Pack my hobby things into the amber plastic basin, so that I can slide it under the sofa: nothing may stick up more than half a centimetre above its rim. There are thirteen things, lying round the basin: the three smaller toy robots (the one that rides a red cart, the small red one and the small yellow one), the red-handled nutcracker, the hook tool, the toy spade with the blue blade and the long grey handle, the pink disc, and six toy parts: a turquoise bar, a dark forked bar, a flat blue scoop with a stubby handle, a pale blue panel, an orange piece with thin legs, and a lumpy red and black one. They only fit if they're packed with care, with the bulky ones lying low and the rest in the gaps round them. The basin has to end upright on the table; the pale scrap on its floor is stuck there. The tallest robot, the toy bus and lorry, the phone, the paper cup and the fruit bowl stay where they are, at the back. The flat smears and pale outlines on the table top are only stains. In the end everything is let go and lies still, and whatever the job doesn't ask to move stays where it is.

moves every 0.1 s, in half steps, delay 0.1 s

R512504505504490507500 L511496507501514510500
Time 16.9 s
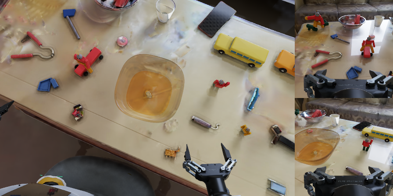C575 R548683263496556582600501505104e508645122 L391682301540557572587502450104e364646157

R522510510508480512500 L519490515500526519500
R552520504508472518494e617496519 L526486521501532523500e392474562
R561526501508466525494e641492532 L526486521501534523500e391466571
R581532491500464527492 L532488521500542527500
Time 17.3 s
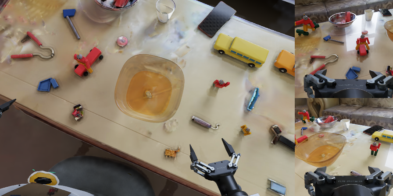C575 R550684265474549583597512523101e522645125 L395680304544562564576512436104e350643166

R581532484497466528495 L535488524500546532500
R582530480493468525494 L540484531498552534500
R579532477490470526495 L541484531499556536500e385412672
R578528475482476523494 L538486534499554536500e407396675
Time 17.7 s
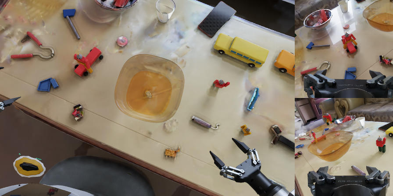C575 R563688262443542571582530548093e550641137 L403677308549573547546525415104e328633190

R576526469478480517500e614428575 L538492526496552533500
R565520468477486514500e596418564 L533494525497548528500
R560524466473490509500 L529494526498544526500
R550522467475492506500 L526498521498538526500
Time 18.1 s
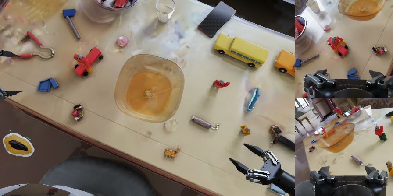C575 R576691256429543556570547553089e571628151 L411676313545584529506529405104e316611223

R550514473476494504500e570396566 L522498522497536524500
R552518464472496498495 L526500521496538527500
R554524458468500493495 L525502526497542528500
R554520458468504491494 L530506522495548531500e587382625
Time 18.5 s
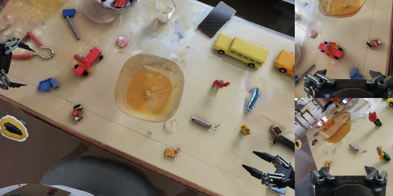C575 R585694250426550545567557547086e583612163 L417675317536592515474526407104e321584250

R556512459465506490500e518444530 L533506525495548531500
R555512457467512483500e528374569 L542508526496554533500
R557512456469516474500 L545510528495558535500
R559518435464520467500e504312610 L547514529496560539500
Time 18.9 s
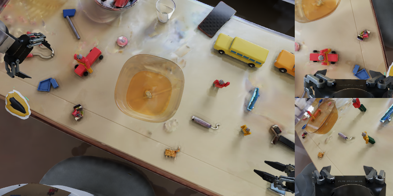C575 R596696245434565539575559530082e586595172 L424676320517598501437512423104e342564274

R549524425462522466500e485358585 L550516530496562539500
R540526428467526464494 L552520525496564539500
R544514440474530458494 L550524526498564539500
R536508448480528458495 L551528521499564536500
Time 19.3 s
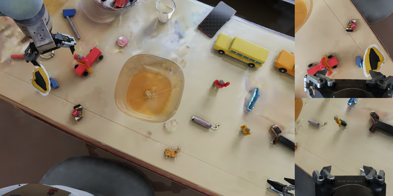C575 R610700233463588531592538502079e584565188 L433680325488599497409488460104e374557291

R521508455486524463500 L550530519499562536500
R519508460492524463500 L549534514499562536500
R523508461495526459500 L550536511501564535500
R505506475497514478500 L547538508502562533500
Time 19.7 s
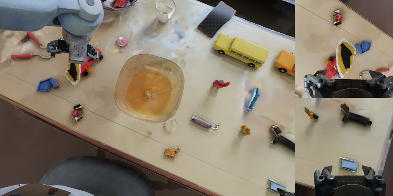C575 R620702225499596527598507481076e578551192 L442685328463593508407463503104e403560298

R485504492 L542538507502560533500
R496498501 L528534503502550527500e565550506
L523530501502540520500e537550509
L524530496503536516500
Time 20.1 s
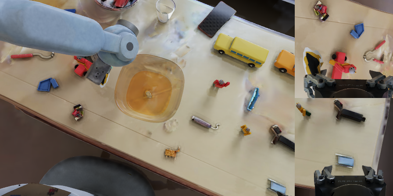C575 R620703222505596526597501477076e576548192 L449691331451583528425444535104e421568298

L527528493503538516500
L516520491499522509500
L506512487497506503500
hold
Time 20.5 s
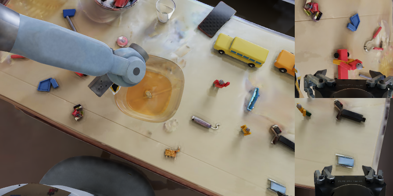C575 R619702223505596526597501477076e576548192 L452696331451578538438438548104e423576300

hold
hold
hold
L492516509
L480534517
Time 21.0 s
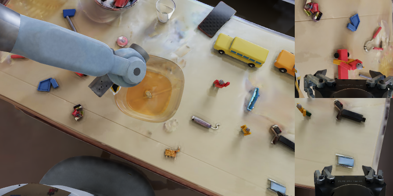C575 R619702223505596526597501477076e576548192 L453696331451578538438438548104e423577300

L466548524
L460552526
L461550523
L465546522
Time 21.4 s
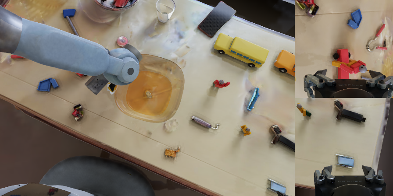C575 R619702223505596526597501477076e576548192 L448705335451578539438438548104e421582302

L470538518e476536510
L474534517e473536509
L483524507499498498460
L492510502499498498460
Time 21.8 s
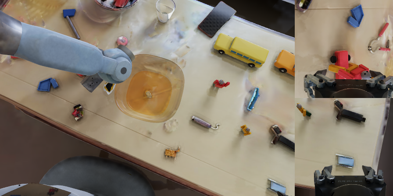C575 R619702223505596526597501477076e576548192 L442712339451578539439437548100e418588303

L498502501499500498460
L499502498500500500460
L499502498500500500460
hold
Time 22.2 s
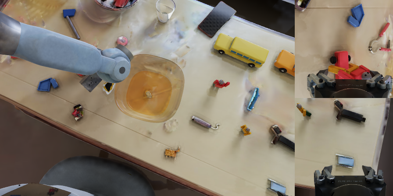C575 R619702223505596526597501477076e576548192 L442712339451578539438438548096e417588304

L499484498
L499466498
L503432503
L508410504
L537412490492490488490
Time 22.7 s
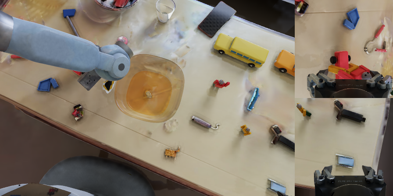C575 R619702223505596526597501477076e576548192 L442704338450578538438438548096e415583303

L562426478480482477490
L588440474471470463490
L602450469466462454490e472470497
L608458469469460449490e462486500
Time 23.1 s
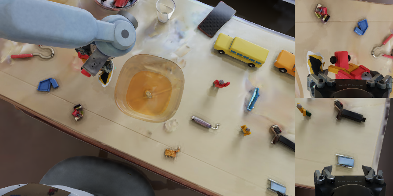C575 R619702223505596526597501477076e576548192 L455692330462591515421460546096e410575302

L607464472472460446490
L609474465473460443490
L607482461475460443490
L609490454479462442490
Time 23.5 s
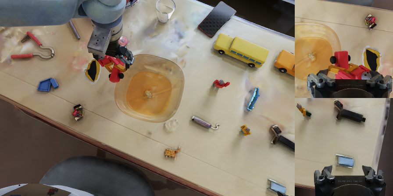C575 R619702223505596526597501477076e576548192 L478686323501599489403503524096e400576303

L608496450483462440490
L607502447487464439490e418572501
L604506445491464440490e425584497
L590512446494468447490
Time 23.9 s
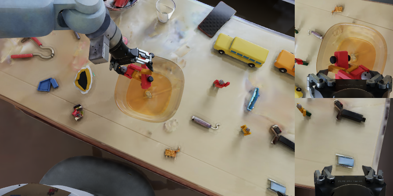C575 R619702223505596526597501477076e576548192 L502685315547587487412546495096e386586304

L575514446496476455490
L558512458499480465490
L546510466499484471490
L525504479500492485490
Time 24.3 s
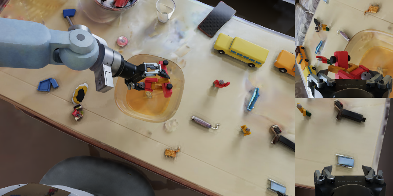C575 R619702223505596526597501477076e576548192 L517687308572569497432571480096e379600303

L506504492e503500501
L503496501e503490501
hold
hold
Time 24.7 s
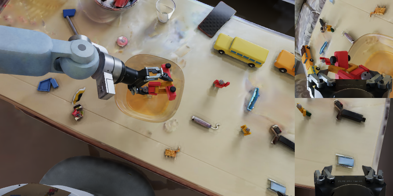C575 R619702223505596526597501477076e576549192 L519688306575566499435573478096e379603302

hold
R499518504 L500520500
R500538506 L500542500
R501554508498498501500 L496572501
R505558509 L496584501500502500490e528520503
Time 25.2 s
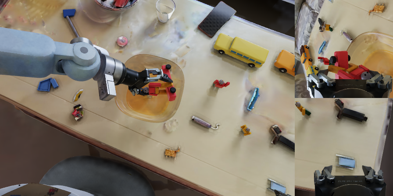C575 R619707224504596526598501478076e578552191 L519693306575566499436574479096e380604303

R506548511 L494578502e531510505
R504540507 L492566502
R506532506 L495546504
R506530506 L497536499
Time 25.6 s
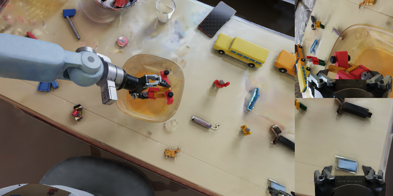C575 R619716225504597526598501479076e582560189 L519706307576566499436574479096e385607303

R505518503500500500460 L500520500499500498514e523486505
R504510501500500500460 L500512500499500498508e523476507
R504504499500500500470 L496508501501500502507
R502504499500500500487 L496504501
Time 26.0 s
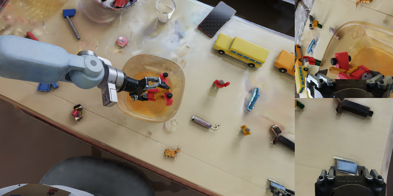C575 R620719226504597526598501479050e584563188 L519709306576565498436574479101e388607304

R499504498498500501487 L492490488
R499504498498500501487 L487478473
R496484501 L480458464
R492466502 L478446463e472452498
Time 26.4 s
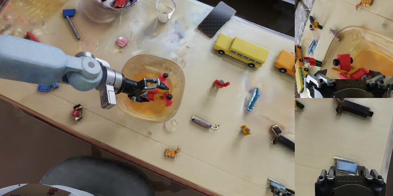C575 R620719226504597525598501479050e583562189 L518706304576565499436574478102e386604304

R466454530500494500490 L482424476e470440497
R437456554500486500490 L484412488
R407464576501474502490 L452436494501516510500
R395472586501466502490 L419466488500532519500
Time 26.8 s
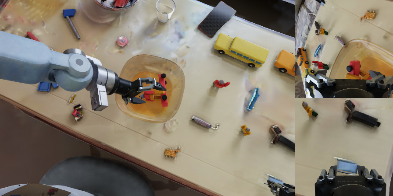C575 R612711233503597525599501486050e580555192 L513693299575566496434573479102e381593303

R387476591501464502490 L391498495503548530491
R388476589501464502490 L382516498508558537491
R388474589501464502490e494490513 L379522503515560539488
R390474588500464500490e497498511 L380522501517560539493
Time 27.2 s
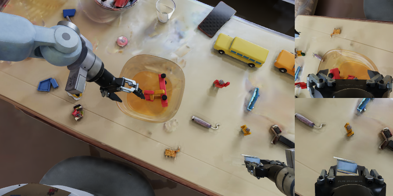C575 R591705251496597525599501511050e577550197 L491693295553581474418556509095e378581301

R388474591502462499490 L381522496520562538491
R388474591501462502490 L383522496524562534494
R390476588501464502490 L383522489527562531491
R392476589500462500490 L381522484528562529494
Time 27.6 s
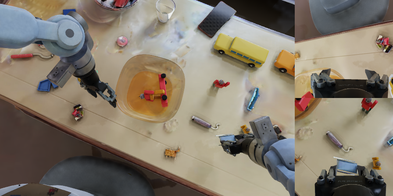C575 R570700269490597524593501536050e576550202 L467697295517595473421529553085e383572300

R402480576500466500490 L396518479526556523492
R415482567500470500490e491506551 L409516479524548517495e511460488
R436486550498478501490e494508540 L429512483519536513495e517454486
R451488545500484500490 L443508487514526510500
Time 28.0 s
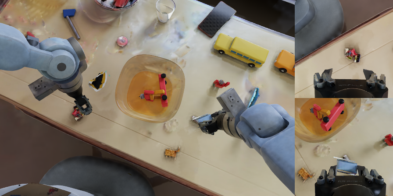C575 R551696283485597520583501556050e574550213 L447701293496599490444505582077e384566299

R478494524500492500490 L470504491506514504500
R494498508 L487502494e507488496
L496502499e510488497
L495500504
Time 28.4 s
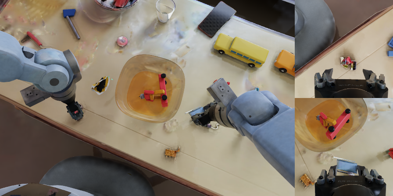C575 R547695287483597520580502560050e573550217 L442702291492600495451501587075e385562298

hold
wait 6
R494484502
R491466505
R459464524502492499490
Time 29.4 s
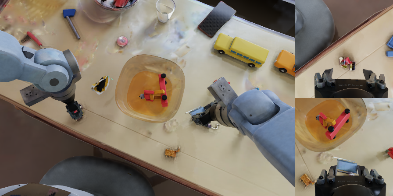C575 R547693287483597519580502560050e572549218 L442702291492600495451500587075e386562297

R431476539502484499490
R405494552500474500490
R400508555500468500490
R398512560500466500490
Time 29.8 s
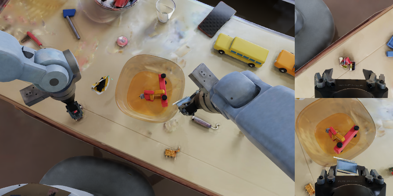C575 R533689295481597517571501570050e567547226 L442702291492600495451500587075e386562297

R399512560500466500490
R398512562500466500490
R400512562500466500490
R406516560503468501490
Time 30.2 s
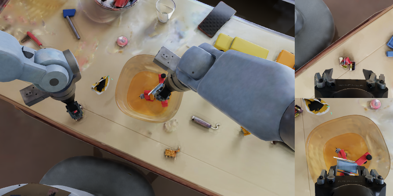C575 R512692307478597512552502585050e556549244 L442702291492600495451500587075e386562297

R412520558503472501490
R445546537500486500490
R471566522e496564541
R494580506e514572531
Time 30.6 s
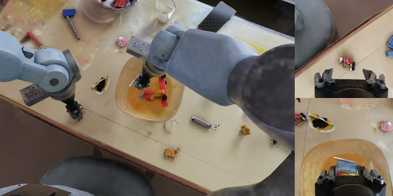C575 R498698316476597509538501592050e547556257 L442702291492600495451500587075e386562297

R494580502
R500568500
R500556500
R501540502
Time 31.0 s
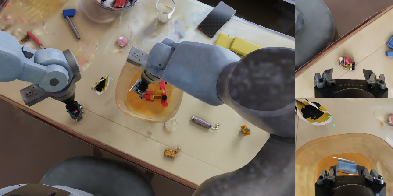C575 R497713316476597509539501592050e548568262 L442702291492600495451500587075e386562297

R501532502e512534505
R501518502500500500514e515524500
R500508500501500502509
R500502500500500500506
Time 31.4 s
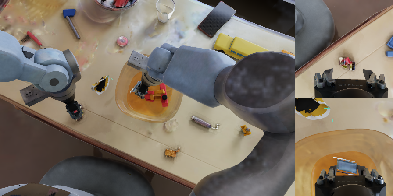C575 R497718316476597509539501592055e549573264 L442702291492600495451500587075e386562297

hold
R500480500
R500460500
R499426503
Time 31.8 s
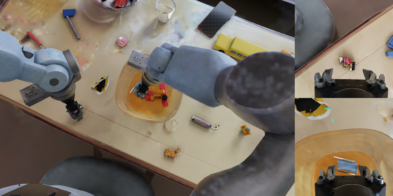C575 R497716316476597508539502592059e549572263 L442702291492600495451500587075e386562297

R498408501
R506398498
R514400491
R555440468503500495500
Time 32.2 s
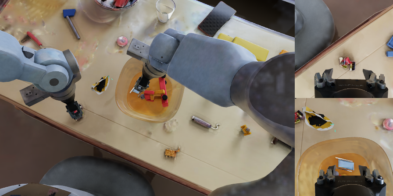C575 R498699316476597508539502592059e552561256 L442702291492600495451500587075e386562297

R590480448503502489500
R613512428498504486492
R613516428496504487492
R617520427496504489491
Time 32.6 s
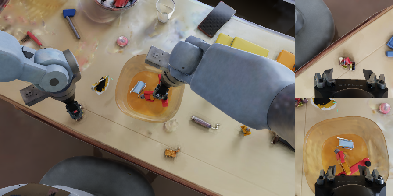C575 R517695306484598509540498592054e559553245 L442702291492600495451500587075e386562297

R618520428497506490495
R618520428496508493493
R616518429494508496495
R604516437494506500494e543512438
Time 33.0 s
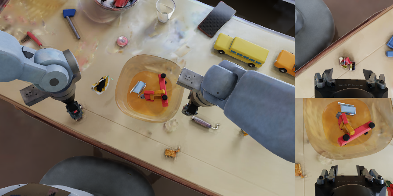C575 R541699292490599507543498590046e567552234 L442702291492600495451500587075e386562297

R592514447496506499500e540516443
R571510467498506501500
R549506476
R526502490
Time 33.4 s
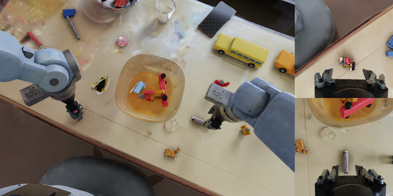C575 R557702283491599504546501589041e573554225 L442702291492600495451500587075e386562297

R510500497
hold
hold
R498516501
R496534501
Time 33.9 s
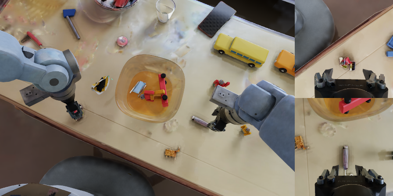C575 R559703282491599504547500588041e574555224 L442702291492600495451500587075e386562297

R496554499
R494560502498502501500
R494550502
R496540501
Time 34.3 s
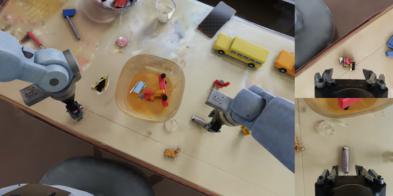C575 R558712282490599504547501588041e575561229 L442702291492600495451500587075e386562297

R497532503
R496530501
R497518503500498500465e506518504
R498510501500498500465e506512498
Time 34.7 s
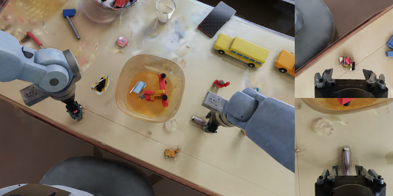C575 R558718282491599504547501588036e575565232 L442702291492600495451500587075e386562297

R500502500500500500475
R500502500500502500491
R500502500500502500491
R500502500500500500491
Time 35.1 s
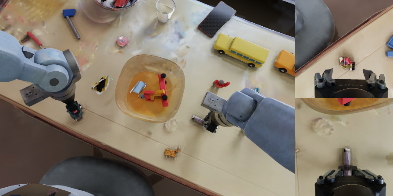C575 R558719282490599504547501588016e575566232 L442702291492600495451500587075e386562297

R501484497
R499466498
R496436501
R492418502
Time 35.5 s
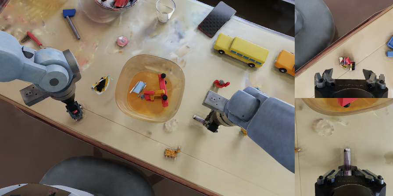C575 R558715282491599504547501588016e575563229 L442702291492600495451500587075e386562297

R468414510503500501490
R442418515505500503490e496462461
R407432519506500504490e491472480
R387444528506500504490
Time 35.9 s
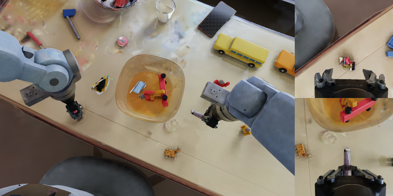C575 R551699284490599506548500588016e574555224 L442702291492600495451500587075e386562297

R374460528
R372470527503498501490
R369488523
R371500523496496501490e431484592
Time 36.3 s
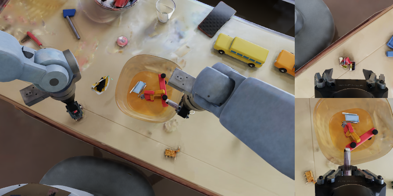C575 R527691291489599508549498587016e568551230 L442702291492600495451500587075e386562297

R387510520494496500490e416482597
R407514524496498495490
R434516517496500495490
R447514513
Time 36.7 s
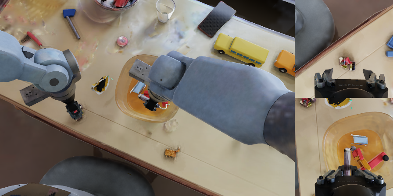C575 R506693295490599505548501588016e556550246 L442702291492600495451500587075e386562297

R475508508e453486530
R490502503e463480516
R505498503
hold
